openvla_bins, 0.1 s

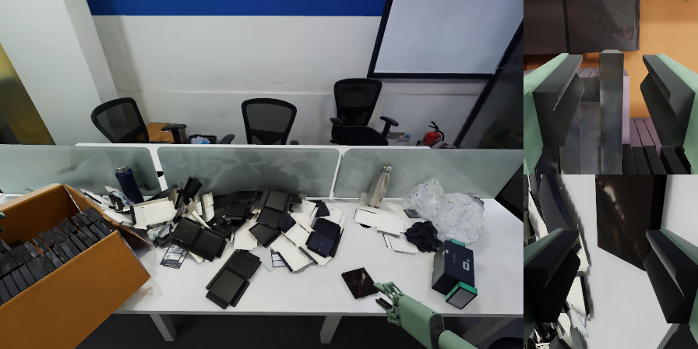R 383 388 734, -21 1 98, 15 99 2, 39. L -907 193 755, -15 74 65, 56 -48 67, 34. Base. Camera 821, 0 -82 -58

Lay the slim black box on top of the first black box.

128 128 128 128 128 128 134 129 133 132 128 128 128 72 128 128 128
